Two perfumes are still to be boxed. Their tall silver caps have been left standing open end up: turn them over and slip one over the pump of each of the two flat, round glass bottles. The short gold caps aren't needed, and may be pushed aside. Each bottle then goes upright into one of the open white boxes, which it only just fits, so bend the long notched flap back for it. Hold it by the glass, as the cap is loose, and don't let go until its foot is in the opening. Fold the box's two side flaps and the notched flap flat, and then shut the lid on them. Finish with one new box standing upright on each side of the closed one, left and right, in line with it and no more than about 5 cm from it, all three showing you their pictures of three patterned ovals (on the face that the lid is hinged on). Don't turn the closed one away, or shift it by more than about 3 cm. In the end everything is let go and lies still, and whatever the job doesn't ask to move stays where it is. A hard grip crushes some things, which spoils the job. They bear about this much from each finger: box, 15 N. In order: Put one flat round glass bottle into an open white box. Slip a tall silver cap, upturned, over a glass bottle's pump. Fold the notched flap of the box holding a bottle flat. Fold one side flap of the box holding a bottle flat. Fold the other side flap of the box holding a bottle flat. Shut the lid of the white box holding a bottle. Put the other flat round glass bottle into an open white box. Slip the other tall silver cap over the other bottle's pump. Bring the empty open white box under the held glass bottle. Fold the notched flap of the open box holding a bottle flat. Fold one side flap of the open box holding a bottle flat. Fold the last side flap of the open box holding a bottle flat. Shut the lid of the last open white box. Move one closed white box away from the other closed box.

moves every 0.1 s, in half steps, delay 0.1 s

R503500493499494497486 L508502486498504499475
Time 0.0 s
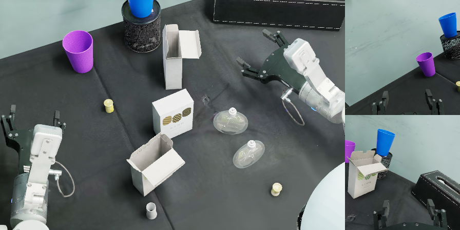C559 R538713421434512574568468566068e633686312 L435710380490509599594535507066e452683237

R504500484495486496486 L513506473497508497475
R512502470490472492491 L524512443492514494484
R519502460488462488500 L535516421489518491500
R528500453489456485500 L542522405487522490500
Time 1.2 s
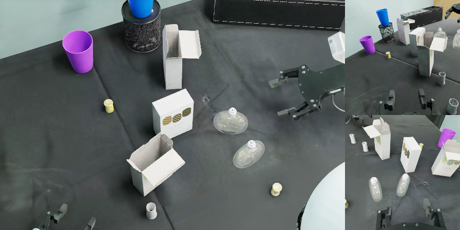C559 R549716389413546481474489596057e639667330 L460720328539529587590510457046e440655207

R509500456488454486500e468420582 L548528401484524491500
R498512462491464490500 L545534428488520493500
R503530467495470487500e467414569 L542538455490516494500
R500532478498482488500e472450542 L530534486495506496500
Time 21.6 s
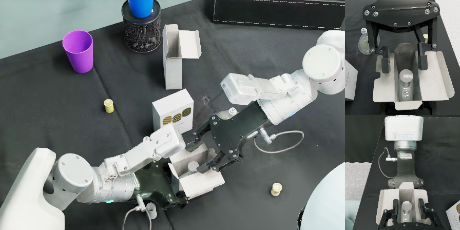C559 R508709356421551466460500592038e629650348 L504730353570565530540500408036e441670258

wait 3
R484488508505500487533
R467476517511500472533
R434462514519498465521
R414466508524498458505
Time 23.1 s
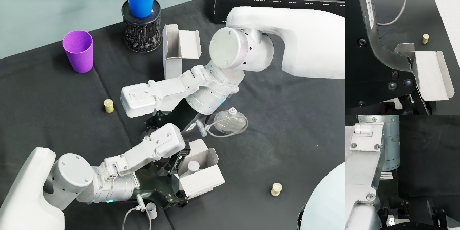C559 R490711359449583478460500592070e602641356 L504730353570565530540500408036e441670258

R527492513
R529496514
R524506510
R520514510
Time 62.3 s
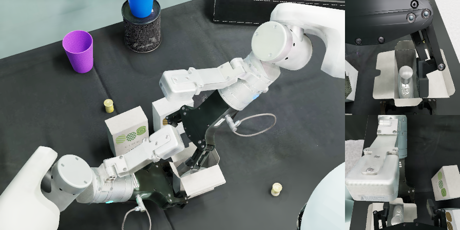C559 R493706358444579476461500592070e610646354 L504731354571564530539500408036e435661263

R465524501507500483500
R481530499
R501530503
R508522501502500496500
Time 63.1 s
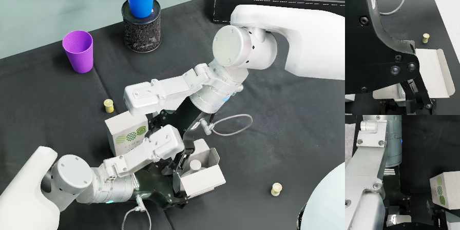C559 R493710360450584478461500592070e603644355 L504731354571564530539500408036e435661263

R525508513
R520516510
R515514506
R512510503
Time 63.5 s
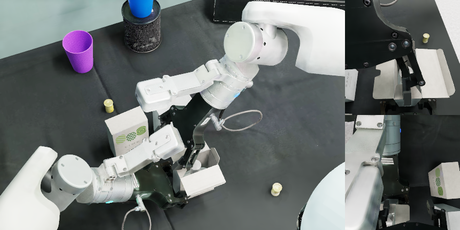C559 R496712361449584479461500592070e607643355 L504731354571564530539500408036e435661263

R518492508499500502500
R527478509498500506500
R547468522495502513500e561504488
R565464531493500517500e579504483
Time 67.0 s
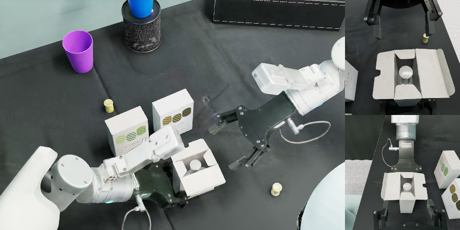C559 R521712360420550467461499592070e637651343 L504731354571564530539500408036e435661263

R490542492
R480526490
R472508489
R471500486
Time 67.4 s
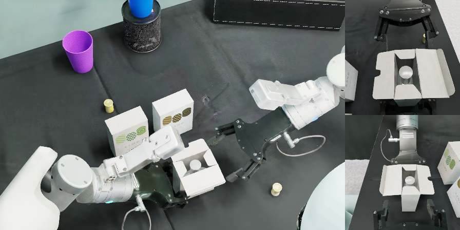C559 R518718358420550467461500592070e635654343 L504731354571564530539500408036e435661263

R480480490
R488464493
R492454503
R491454505
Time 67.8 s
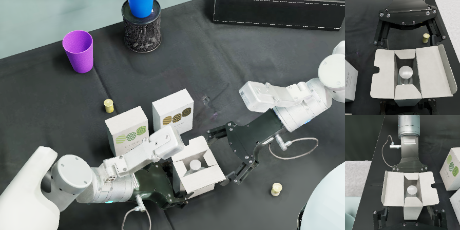C559 R515713356421550466461501592070e634654343 L504731354571564530539500408036e435661263

R493468501502500501492
R493480495502498501492
R494490493499500502484
R497494492499500502484
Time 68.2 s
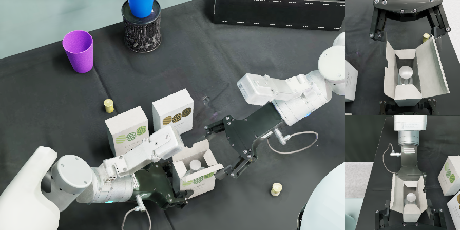C559 R514709356420550466461500592059e635652344 L504731354571564530539500408036e435661263

R500500489500500500484
R503504488500500500484
R505506489500500500484
R504510495500500500487
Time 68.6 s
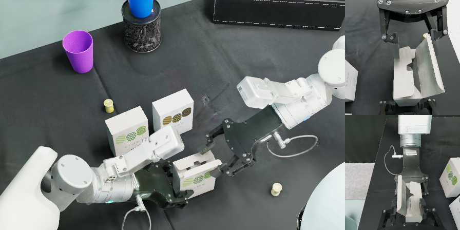C559 R514710354420550466461500592036e635653343 L504731354571564530539500408036e435661263

R503512499502500501493
R502510501
R500506500
R503506499
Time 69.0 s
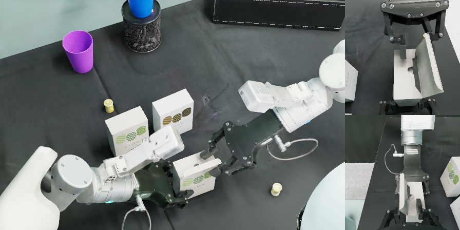C559 R514711354420549467461499592029e635653343 L504731354571564530539500408036e435661263

R503506499
R503506499
R503506499
R503506499
R503506499
R503506499
R503506499
R500496506499500497540
R497484512499500497540
R491484527501500498530
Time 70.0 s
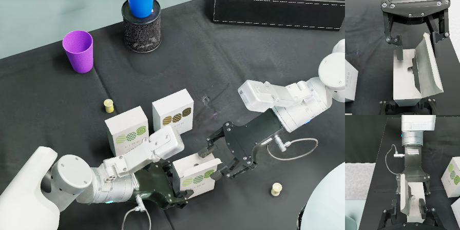C559 R514710354421550466461501592060e634653344 L504731354571564530539500408036e435661263

R486482533502500501511
R481486542
R482490543
R488492530
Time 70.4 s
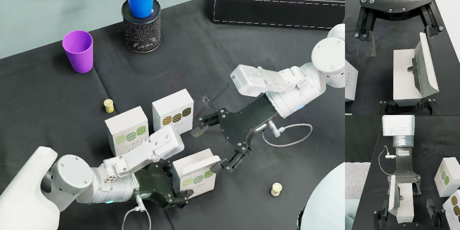C559 R511709361421551466461501592070e631653346 L504731354571564530539500408036e435661263

R490494524
R488494523
R491492516
R493496512
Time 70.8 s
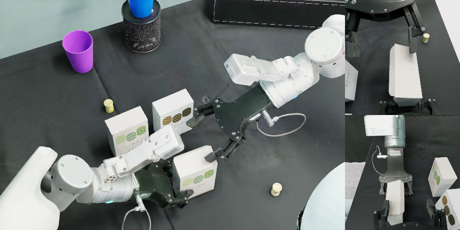C559 R509708365421551466461501592070e627653347 L504731354571564530539500408036e435661263

R494502515
R494502515
R495504511
R497508507
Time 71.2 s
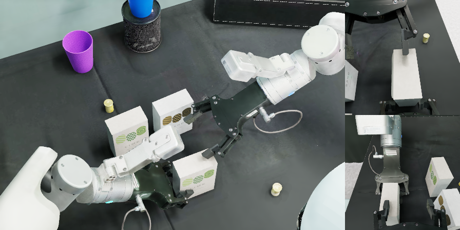C559 R508709367420550466461500592070e626654347 L504731354571564530539500408036e435661263

R498510504
R499508502
R500506500
R502504501
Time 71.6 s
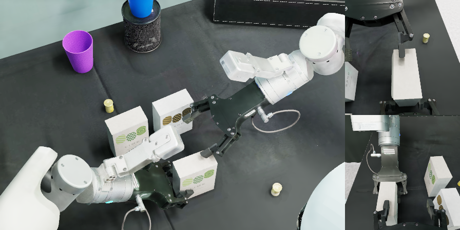C559 R508711367420550466461500592070e625654348 L504731354571564530539500408036e435661263

R502504501
R502504501
R502504501
R502504501
R502504501
R502504501
R502504501
R511500500501500498495 L500500500500500500521
R522494500502500496495 L500500500500500500521
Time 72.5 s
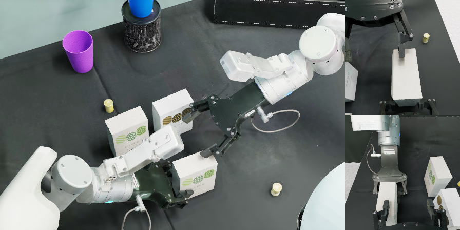C559 R508711367420550466461500592069e626653347 L504731353571564530539500408042e435661263

R546498489507500483494 L499498502500500500515
R566500477513500473494 L498498504
R551526467515498469494 L495494502
R529554462515498465494 L492490499
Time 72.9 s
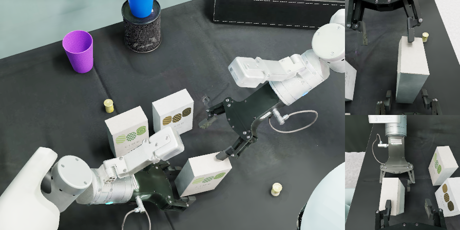C559 R517710364428563471461499592061e631650347 L504731353571564530539500408057e435660263

R502576464510498472494 L479478493
R490600466504498476494 L467468491
R500500500500500500500 L500500500
R500500500500500500500 L500500500
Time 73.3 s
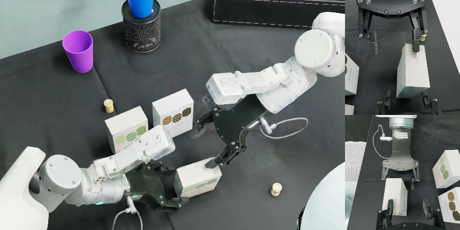C559 R512710361431568473460496592054e629648348 L500728352570564530539501408057e433658261

R494490498 L502496494
R495484496 L491494501
R501488503 L499496502
R499490502 L499496502
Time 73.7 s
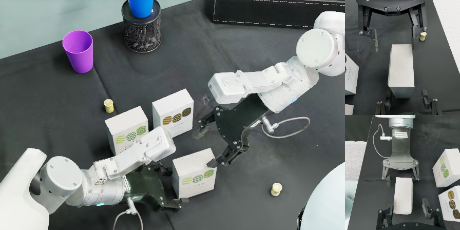C559 R512710360432568473460497592054e630648348 L500728351571564530539500408057e433658260

R497492501 L499496502
R497492501 L499496502
R504492500500502500500 L490488498
R512492498499504497500 L483482495
R520498498500506496500 L466474488
R525500497499508493500 L456468482
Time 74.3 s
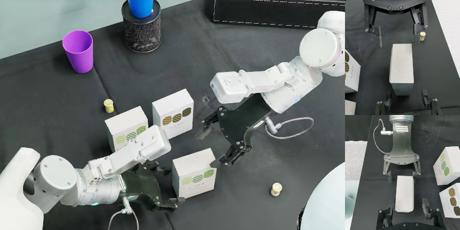C559 R515709360433570474462498593054e631647347 L497725350571564529538499408057e432656258

R522516498499506491500 L439468479
R516528502503504493500 L436472478
R510522502 L456484486
R502528496500500496500 L470488490
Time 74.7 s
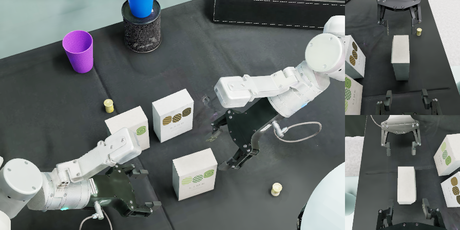C559 R518713360436573477466499594054e633647347 L486720346571564530539500408057e429652253

R494538498 L472488489
R495530496 L478492495
R493524495500500500495 L491496501
R487522495500500500495
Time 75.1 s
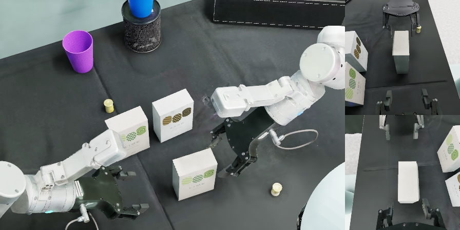C559 R517719360437574477466500594051e631649347 L483718344571564530539500408057e428650251

R486524492500500500495
R489516495
R491512496
R491512496
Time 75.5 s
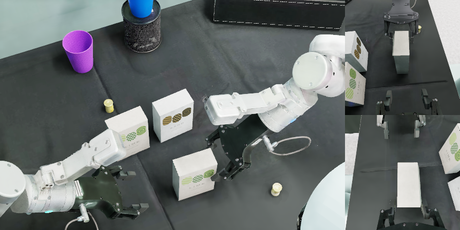C559 R515722359437574477466499594048e629651347 L483718344571564530539500408057e428650251

R491512496
R491512496
R491510496
R493508495
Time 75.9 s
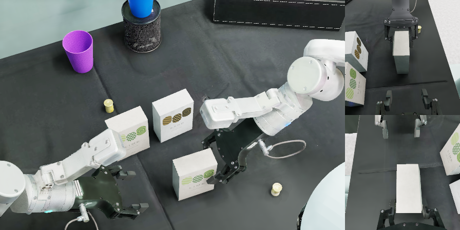C559 R513725358437574477466499594048e627652347 L483718344571564530539500408057e428650251

R494506498
R496502498500500500495
R498500499500500500495
R498500499500500500494
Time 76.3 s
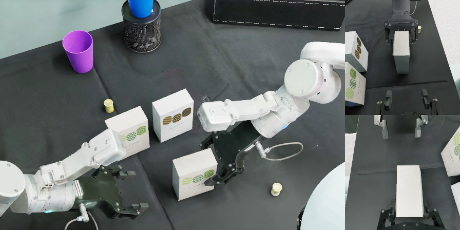C559 R513725358437574477466500594044e627653348 L483718344571564530539500408057e428650251

R498500499500498500494
R500500500500500500494
R500500500500500500494
R500498500500500500494
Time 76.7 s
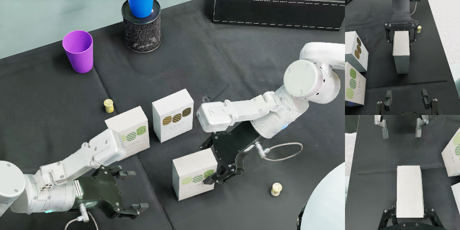C559 R512726358437574477466500594036e626653348 L483718344571564530539500408057e428650251

R500498500500500500494
R500500500500500500495
R500500500500500500495
R500500500500500500507
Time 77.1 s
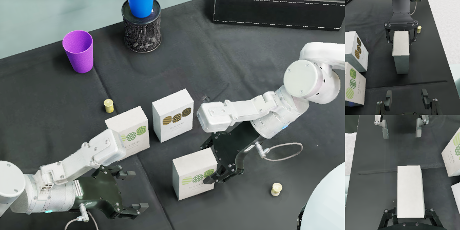C559 R512726358437574477466500594036e626653348 L483718344571564530539500408057e428650251

hold
hold
hold
R500488500
R501476503
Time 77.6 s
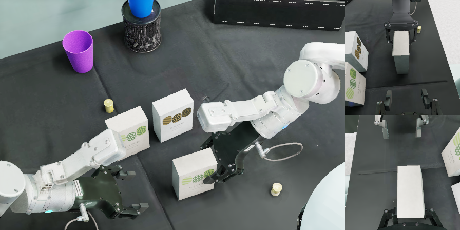C559 R513725358437574477466500594036e627652348 L483718344571564530539500408057e428650251

R511464515
R523458529
R538470544
R546482551
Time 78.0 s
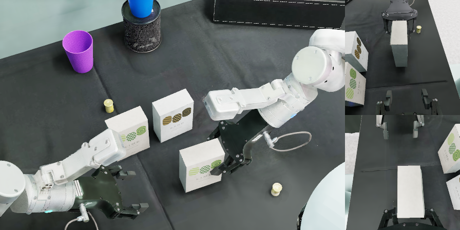C559 R517719362437574476465500594036e630649347 L483718344571564530539500408057e428650251

R545492553
R544494555
R546496556
R546498556
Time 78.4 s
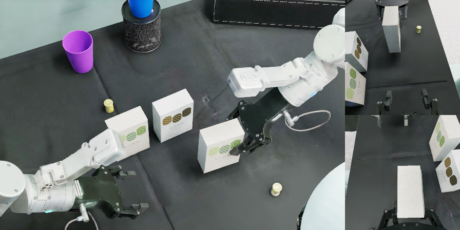C559 R527718372437574476465500594036e632647347 L483718344571564530539500408057e428650251

R532498563502498501500
R520498573502496501500
R506498554
R488496551502496501500
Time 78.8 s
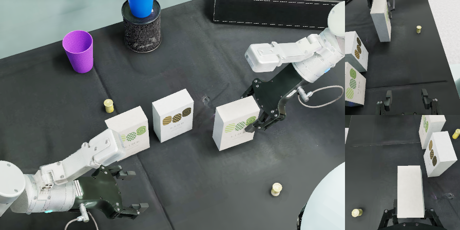C559 R532718384437574476464500593036e629646349 L483718344571564530539500408057e428650251

R474496558500490500500
R472494558502492501500
R472496553502494501500
R476500548502494501500
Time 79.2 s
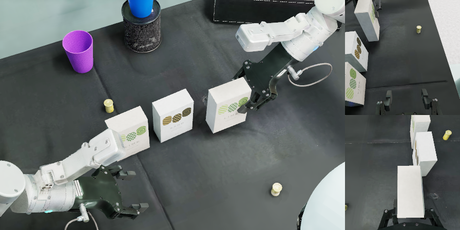C559 R528718394439574471458500591036e616647352 L483718344571564530539500408057e428650251

R475500544502494501500
R481500529
R486506522
R491512516
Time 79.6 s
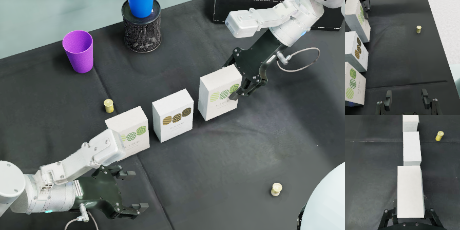C559 R525719400440574470455499589036e604648354 L483718344571564530539500408057e428650251

R492514514500498500500
R492514508e455500499
R494514504
R500514504
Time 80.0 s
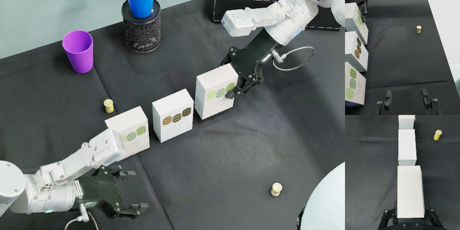C559 R524722402440574469454500589036e596649354 L483718344571564530539500408057e428650251

R498512504
R496512498
R499508497
R499506497
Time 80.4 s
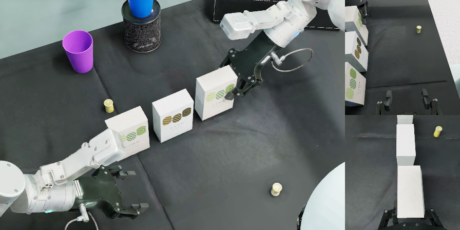C559 R523724402440574470455499589036e594650353 L483718344571564530539500408057e428650251

R498504499
hold
hold
hold
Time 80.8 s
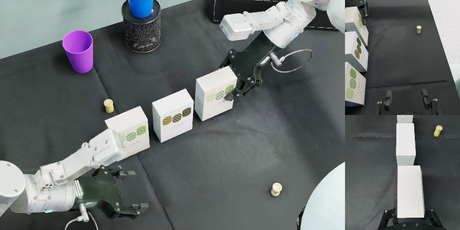C559 R523724402440574470455499589036e593650353 L483718344571564530539500408057e428650251

hold
R501504498
R502506496
R502508496
R501510498
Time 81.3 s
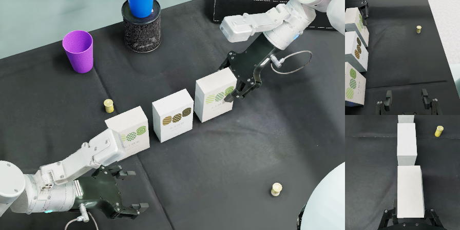C559 R523725402440574470454499589036e593650353 L483718344571564530539500408057e428650251

R502506501
hold
R500500500
hold
